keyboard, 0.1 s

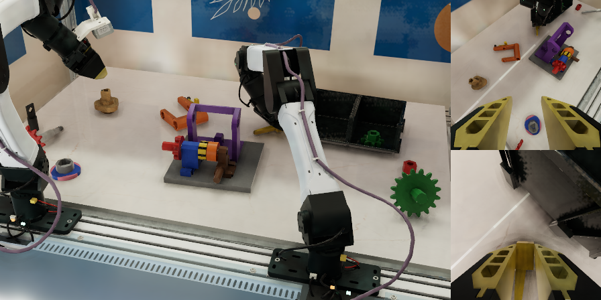R 148 740 1340, 47 84 26, 49 0 -87, 24. L -281 526 1206, 60 74 30, 44 0 -90, 40. Camera 756, 0 52 85, 100 0 0

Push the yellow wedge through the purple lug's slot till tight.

R> f1 s1 k1 x24 L> x1
